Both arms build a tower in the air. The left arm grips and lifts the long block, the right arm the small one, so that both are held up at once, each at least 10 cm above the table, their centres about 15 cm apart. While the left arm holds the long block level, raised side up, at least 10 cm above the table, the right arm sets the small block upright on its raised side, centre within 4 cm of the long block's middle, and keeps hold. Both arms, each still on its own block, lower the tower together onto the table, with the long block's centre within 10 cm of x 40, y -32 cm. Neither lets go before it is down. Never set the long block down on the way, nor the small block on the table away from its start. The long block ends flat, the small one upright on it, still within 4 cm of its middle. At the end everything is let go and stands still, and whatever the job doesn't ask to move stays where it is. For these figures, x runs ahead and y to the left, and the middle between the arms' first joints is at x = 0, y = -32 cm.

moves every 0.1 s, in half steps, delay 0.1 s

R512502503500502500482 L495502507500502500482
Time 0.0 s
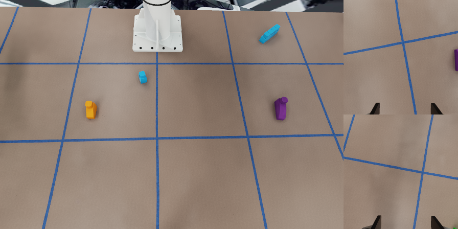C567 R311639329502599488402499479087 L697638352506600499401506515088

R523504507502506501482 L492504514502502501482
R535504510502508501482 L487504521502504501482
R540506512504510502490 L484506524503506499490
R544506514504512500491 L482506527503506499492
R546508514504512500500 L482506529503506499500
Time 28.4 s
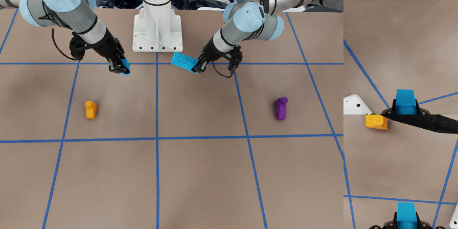C567 R464650360534594503490500600031 L532665376464592513465500406032

R493494491 L458500470502478501490
R493494491500504500490 L458500470500478500490
R493494491 L458500470500478500490
R493494491 L458498470500478500490
R493494491500504500490 L458498470500478500490
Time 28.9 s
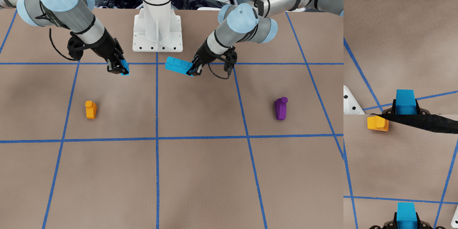C567 R463649359535594503491500600031 L525665372463592509476500403032

R493494491 L458498470499478502490
R493494491500504500490 L458498470499478502490
R493494491 L458500470499478502490
R493494491500504500490 L458500470500478500490
R493494491 L458500470500478500490
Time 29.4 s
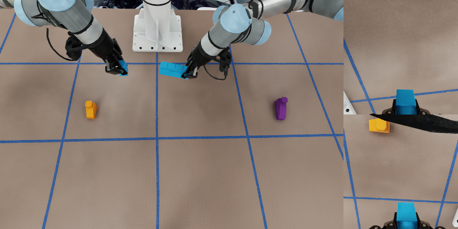C567 R462649357535594502493500600031 L520665368462592505486500401032

R493496491 L458498470500480500490
R493496491500504500490 L460498471500484500490
R493496491 L462500472500488500490
R493496491 L464500472500490500490
R495496491 L467500476500492500490
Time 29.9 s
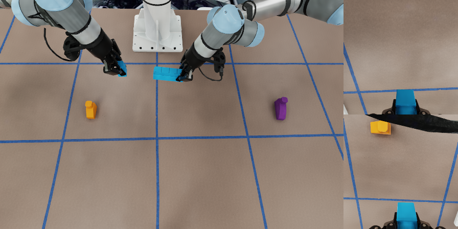C567 R461648356535594502495500600031 L514665363461592501497500400032

R495496491 L470500477500492500490
R496498494 L473500481500494500490
R496498494 L475500481
R496500494 L479500483500496500490
R496500494 L481498484
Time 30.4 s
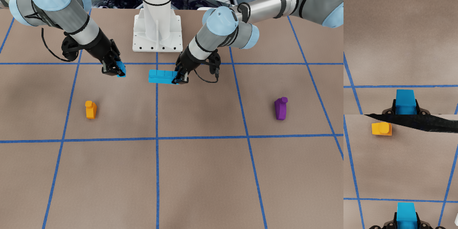C567 R461647355535594501495500600031 L509665360461592500500500400032

R498500495 L483498484500496500490
R497500497 L485498485
R497498497 L486498486500496500490
R497498497 L488498487
R497498497 L488498487
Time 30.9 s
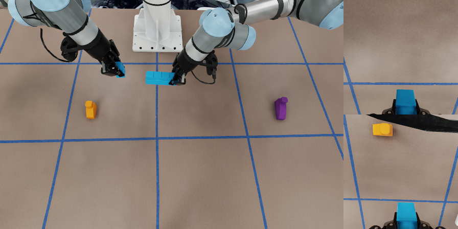C567 R460647354535594501495500600031 L507665359461592499502500400032

L492498488
L492498488
L493498491
L493498491
R501500498 L493498491
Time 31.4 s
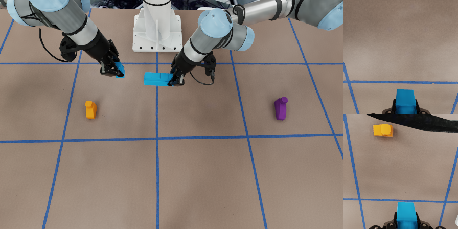C567 R460647354535594501495500600031 L505665357461592499503500400032

L493500491
L493500491
R499500497 L495500491
L495498491
L493498491
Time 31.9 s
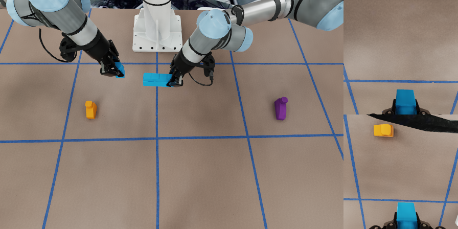C567 R460646354535594501495500600031 L504665357461592499503500400032

L493498491
L493498491
L495498491
L497498492
L499498493
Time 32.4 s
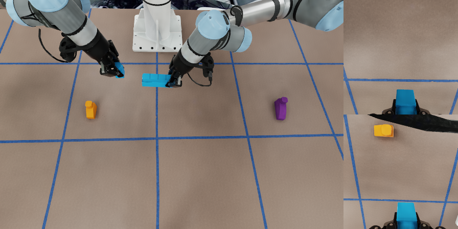C567 R460646353535594501495500600031 L503665356461592499503500400032

L498498495
L500498496
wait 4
R511500500
R524500499
R537500500
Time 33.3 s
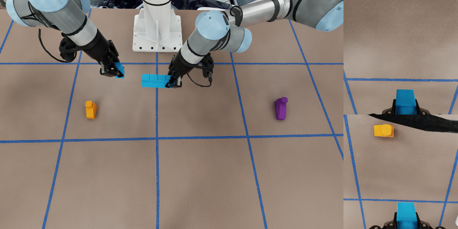C567 R460646353535594501495500600031 L503664355461592499503500400032

R544502503
R549502503
R550502503
R550502503
R544502503
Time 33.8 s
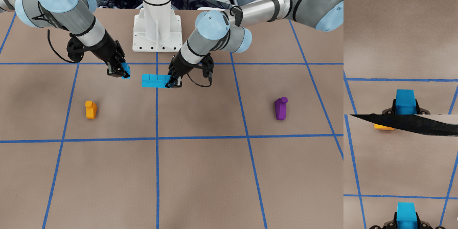C567 R466646353535594501495501600031 L503664355461592499503500400032

R544502503
R546502504
R548502504
R550502503
R550502503
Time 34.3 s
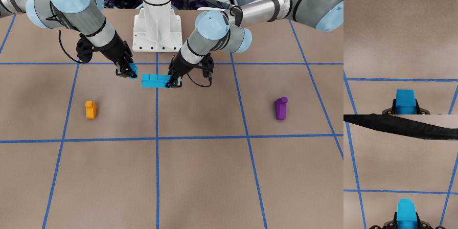C567 R473647353535594501495500600031 L503664355461592499503500400032

R550502503
R550502503
R546502504
R546502504
R546502504
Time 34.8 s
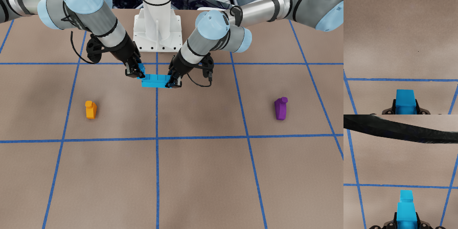C567 R479647353535594501495500600031 L503664355461592499503500400032

R544502503
R543500505
R540500503
R537500504
R535502504
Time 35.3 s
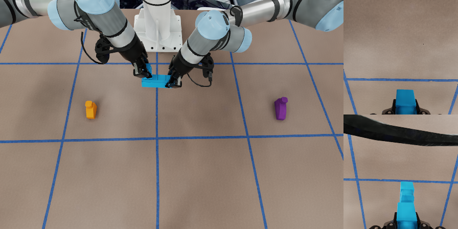C567 R486647354535594501495500600031 L503664355461592499503500400032

R531502504
R527504502
R524504504
R523504503
R521504502
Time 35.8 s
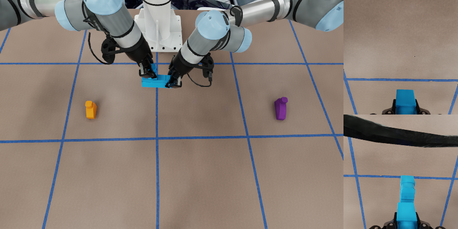C567 R490648354535594501495500600031 L503664355461592499503500400032

R518504503
R514506503
R512508503
R509510504
R507510503
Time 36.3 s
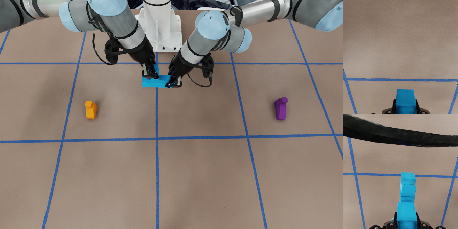C567 R493648354535594501495500600031 L503664355461592499503500400032

R507510503
R506508502
R506508502
R506508502
R506508502
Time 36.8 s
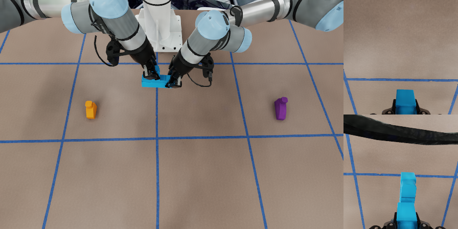C567 R493650354535594501495500600031 L503664355461592499503500400032

R506508502
R506506502
R504506502
R503506503
R503508503
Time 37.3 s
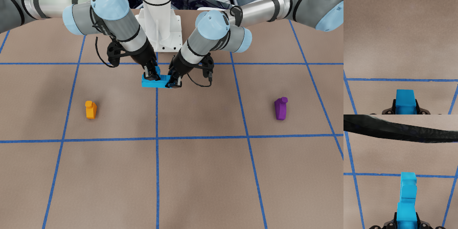C567 R494651354535594501495500600031 L503664355461592499503500400032

R501510503
R501508503
R501508503
R499506502
R499506502
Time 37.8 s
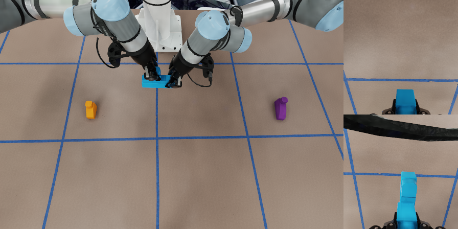C567 R494652354535594501495501600031 L503665355461592499503500400032

R498504504
R498504504
R498504504
R498504504
R498504504
R499502502
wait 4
R499514502 L500512500
R498526504 L500524500
R500538504 L500536500
R500546504 L500542500
R500550504 L500546500
R498552504 L500548500
R498552504 L500550500
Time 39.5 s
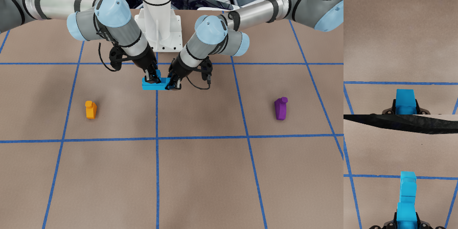C567 R494657354535594501495501600031 L503669355461592499503500400032

R498546504 L500542500
R498546504 L501542498
R498546504 L503544499
R498548504 L503546499
R498550504 L503546499
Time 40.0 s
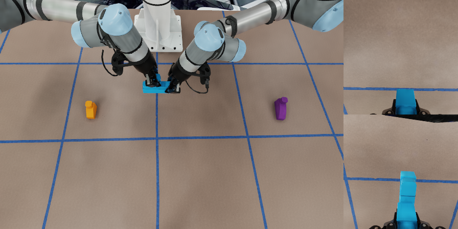C567 R494664354535594501495501600031 L503676355461592499503500400032

R498548504 L501546498
R499546502 L501544498
R499544502 L500540500
R499540502 L500538500
R499536502 L500534500
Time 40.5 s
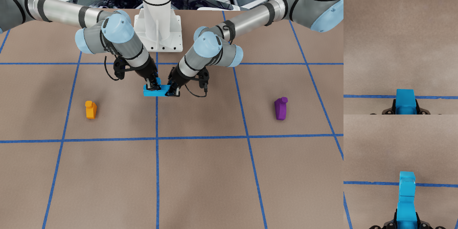C567 R494670355535594501495500600031 L503683355461592499503500400032

R499528502 L500524500
R499524502 L500522500
R499522502 L500520500
R499522502 L500520500
R499522502 L500520500
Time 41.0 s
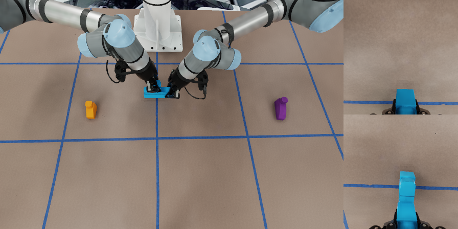C567 R494674355535594501495500600031 L503687355461592499503500400032

R499520502 L500518500
R499518502 L500516500
R499516502 L501514498
R499516502 L501514498
R499514502 L501512498
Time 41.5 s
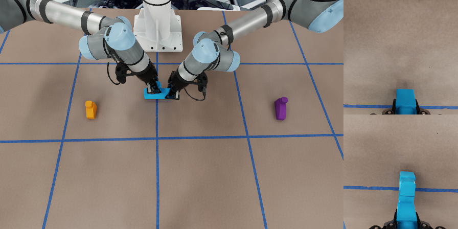C567 R494677355535594501495500600031 L503689355461592499503500400032

R499514502 L500512500
R499514502 L500512500
R499512502 L500510500
R499512502 L500510500
R499510502 L500508500
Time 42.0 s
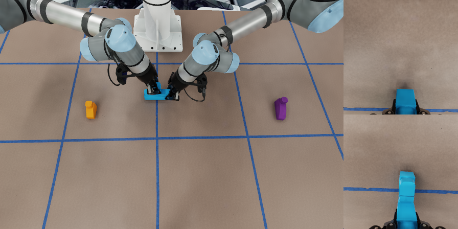C567 R494679355535594501495500600031 L503691355461592499503500400032

R499510502 L500508500
R499508502 L500508500
R499508502 L500508500
R499508502 L500508500
R500506500 L501508498
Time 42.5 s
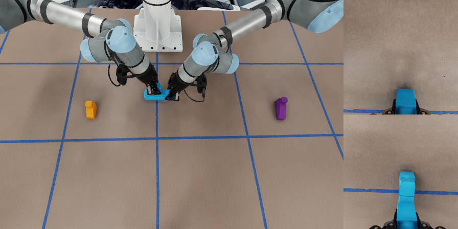C567 R494680355535594501495500600031 L503692355461592499503500400032

R500506500 L501510498
R500506500 L501510498
R500504500 L502508501
L502506501
L502506501
